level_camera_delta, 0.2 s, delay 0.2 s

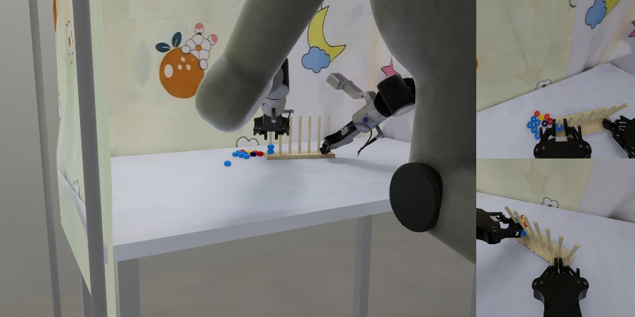R 227 249 1324, -51 60 62, 77 0 64, 3. L 85 208 1323, 2 61 79, 100 0 -3, 20. Camera 271, 0 20 98, 100 0 0

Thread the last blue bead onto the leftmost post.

R502507497498500499501 L494493470500498500501
